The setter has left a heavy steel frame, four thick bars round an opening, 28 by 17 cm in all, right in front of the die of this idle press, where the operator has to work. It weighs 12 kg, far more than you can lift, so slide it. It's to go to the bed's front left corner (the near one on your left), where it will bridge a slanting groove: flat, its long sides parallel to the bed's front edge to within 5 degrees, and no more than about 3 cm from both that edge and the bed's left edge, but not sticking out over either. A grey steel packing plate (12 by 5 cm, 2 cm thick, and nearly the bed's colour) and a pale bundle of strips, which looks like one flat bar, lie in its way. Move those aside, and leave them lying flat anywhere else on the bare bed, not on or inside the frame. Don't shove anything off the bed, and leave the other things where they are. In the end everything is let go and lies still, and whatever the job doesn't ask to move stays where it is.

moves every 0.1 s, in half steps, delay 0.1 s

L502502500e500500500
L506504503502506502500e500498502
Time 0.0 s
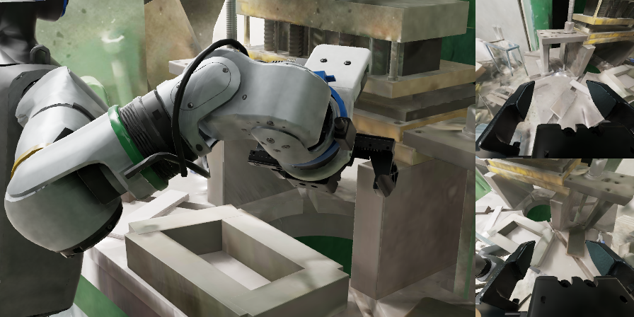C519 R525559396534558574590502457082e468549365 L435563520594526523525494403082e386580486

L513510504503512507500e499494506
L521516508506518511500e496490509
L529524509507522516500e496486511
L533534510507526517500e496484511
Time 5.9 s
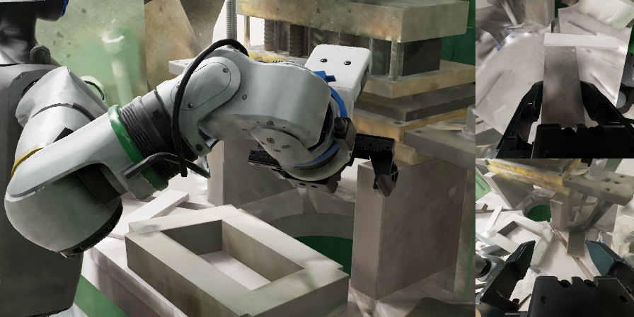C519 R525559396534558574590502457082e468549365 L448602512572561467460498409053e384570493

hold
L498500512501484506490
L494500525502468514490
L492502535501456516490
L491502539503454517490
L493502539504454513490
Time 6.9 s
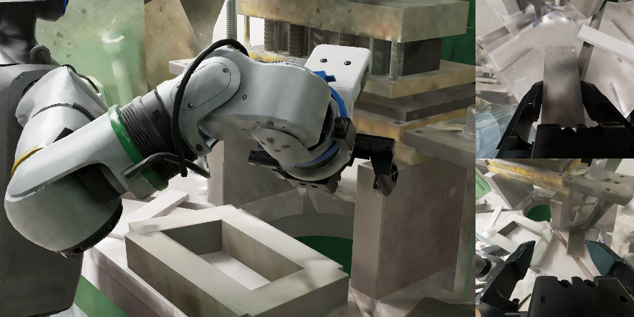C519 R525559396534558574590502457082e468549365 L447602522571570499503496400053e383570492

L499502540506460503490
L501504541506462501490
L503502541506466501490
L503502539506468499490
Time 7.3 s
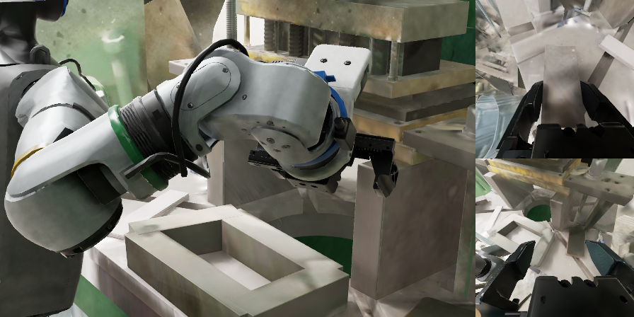C519 R525559396534558574590502457082e468549365 L447602528570570517526497404053e386574492

L506504536504472499490
L508504536504474499490
L512504537506476499490
L511504539506476499490
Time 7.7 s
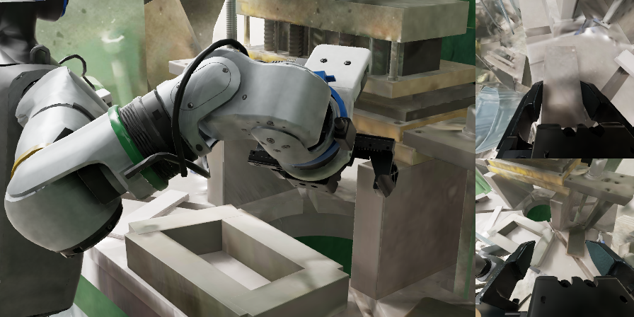C519 R525559396534558574590502457082e468549365 L449603533568568529542497409053e391579493

L512504535506480499490
L514502535508484499490
L516502535508486499490
L518500536508486499490
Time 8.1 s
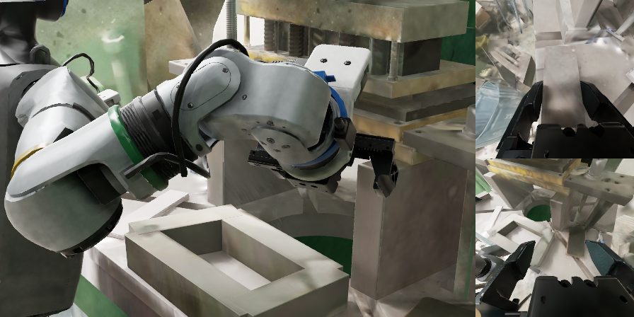C519 R525559396534558574590502457082e468549365 L452604538566566536552495415053e396583494

L520500536510488500490
L522500534510490500490
L522500534510492502490
L523496532510494500490
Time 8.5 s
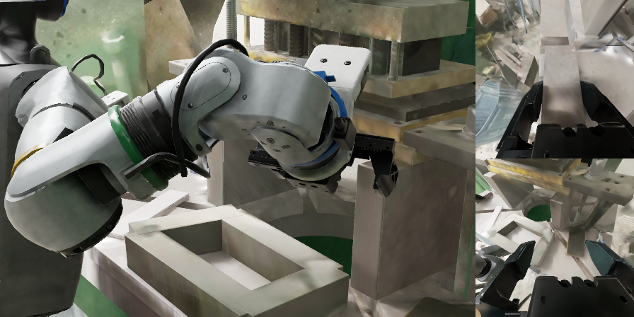C519 R525559396534558574590502457082e468549365 L456605542564566540558494418053e401584496

L517492527510496500490
L516492525510498500490
L521492522510500500490
L520492524512498502490
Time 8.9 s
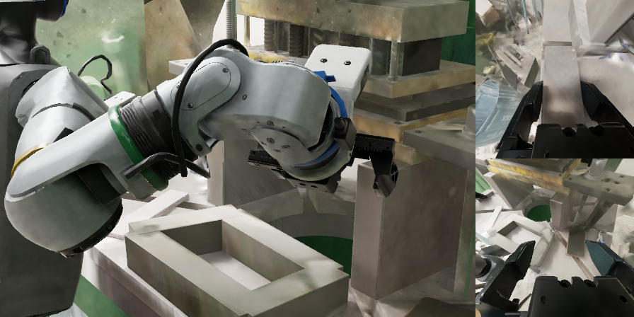C519 R525559396534558574590502457082e468549365 L459606545563565542559494420053e404585497

L519492522512498502490
L517494521510500502490e508490512
L515494521510500502490e506490511
L515494517508500501490
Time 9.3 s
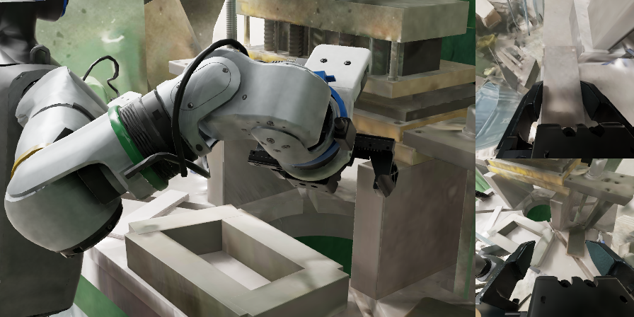C519 R525559396534558574590502457082e468549365 L461606547563564544560495420053e406584498

L516492515508500501490
L510492512508502501490
L510494510508502503490
L510494512508502503490
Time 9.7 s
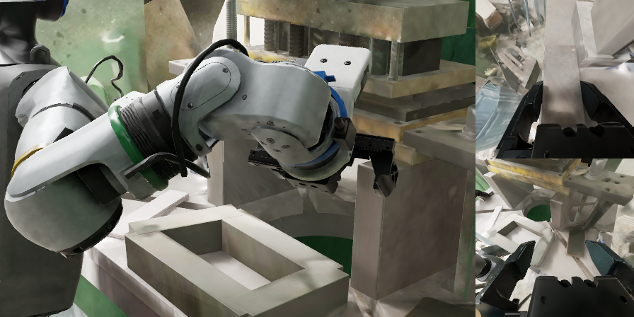C519 R525559396534558574590502457082e468549365 L463607549563564544561495421053e407584499

L510494512508502503490
L510494514508500503490
L510496512508500503490
L508496512509500504490
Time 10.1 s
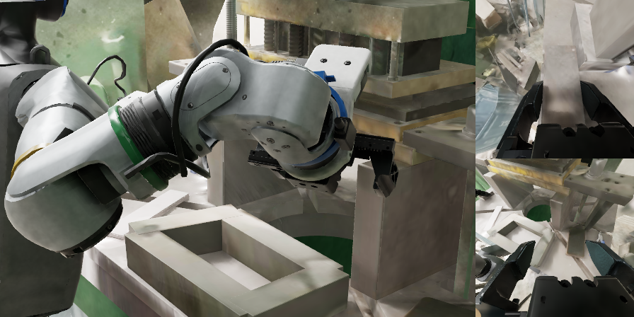C519 R525559396534558574590502457082e468549365 L464607549563564544560494421053e408583500

L506498511509500504490
L506502511508500503490
L506504511508502503490
L505506509507502505490
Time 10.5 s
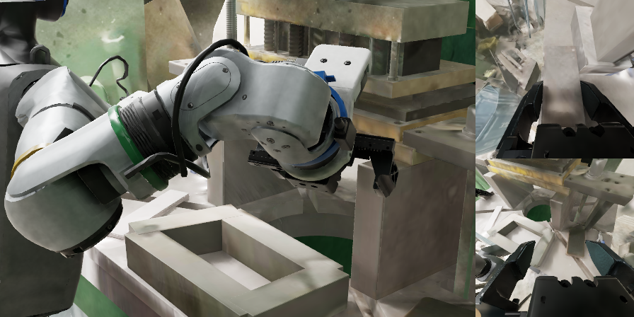C519 R525559396534558574590502457082e468549365 L465607550564563545561495421053e409583500

L503510507505502507490
L501508504505500507514
L500508502503500507513
L498508502503500507511
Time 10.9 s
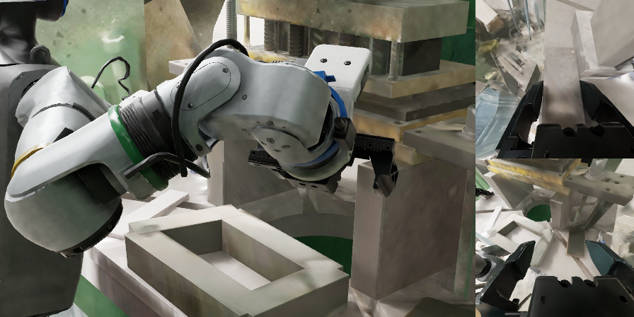C519 R525559396534558574590502457082e468549365 L467606552565560546560496420058e410583501

L490520498500500512500
L488522498500500512500
L488522498500500512500
L491520496498500510500
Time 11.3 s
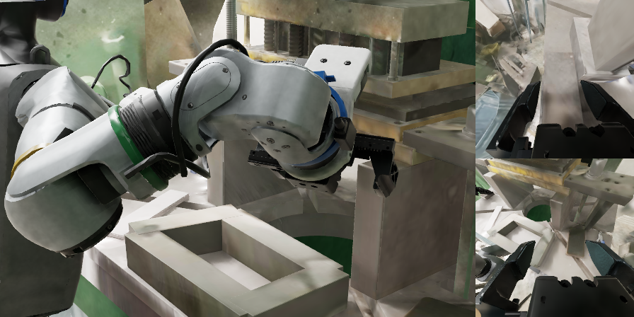C519 R525559396534558574590502457082e468549365 L467605552565559547560497420064e410583501

L492514497499500508500
L494508499
L496506499
hold
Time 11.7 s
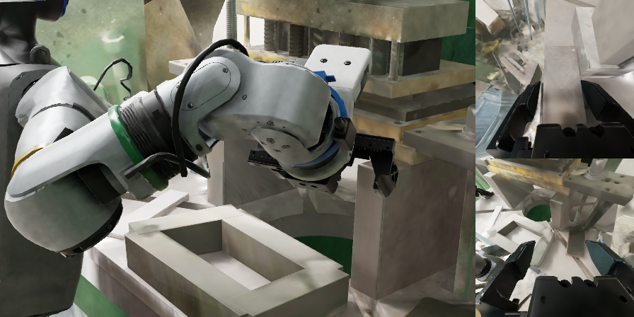C519 R525559396534558574590502457082e468549365 L466607551563562546560499420064e410583501

hold
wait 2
L497488495502504502500
L491478492505506505500
L488472486505510507500
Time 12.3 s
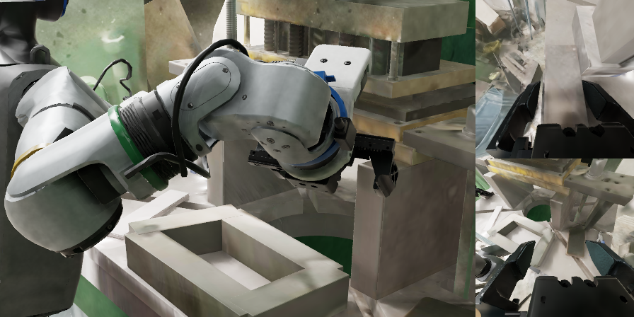C519 R525559396534558574590502457082e468549365 L465607552562563547559501420064e409583501

L489470484505510505500
L491470482503512505500
L496476475502518511500
L499482469501526516500
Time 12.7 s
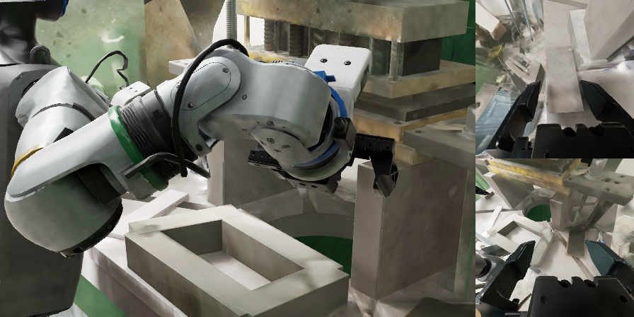C519 R525559396534558574590502457082e468549365 L463602550562564545554507416064e406580502

L505494462502528521500
L509500459504530521500
L511502459504528521500
L511500461506528521500
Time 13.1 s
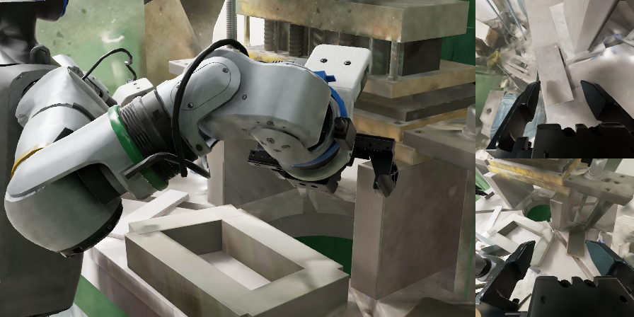C519 R525559396534558574590502457082e468549365 L463600544560570537538516409064e404575505

L511502459506528521500
L509502461508528522500
L509500463509528520500
L508502465509526520500
